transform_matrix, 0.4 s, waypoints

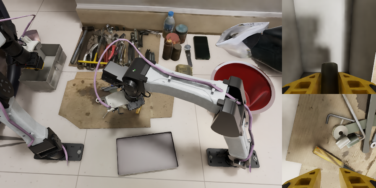R 185 57 128, 11 15 -98, 89 43 17, 22. L 358 512 114, 15 1 -99, -1 -100 -1, 20. Camera -83 -6 722, 46 4 -89, 4 -100 -2
right matrix: -0.445 0.888 0.113 0.185 0.892 0.428 0.147 0.057 0.083 0.166 -0.983 0.128; gripper: 0.022
left matrix: 0.988 -0.009 0.153 0.358 -0.011 -1.000 0.012 0.512 0.153 -0.013 -0.988 0.114; gripper: 0.020

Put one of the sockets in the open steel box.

right matrix: -0.665 0.745 0.061 0.186 0.739 0.643 0.199 0.105 0.109 0.177 -0.978 0.109; gripper: 0.021
left matrix: 0.990 0.015 0.138 0.358 0.015 -1.000 0.000 0.524 0.138 0.002 -0.990 0.045; gripper: 0.000
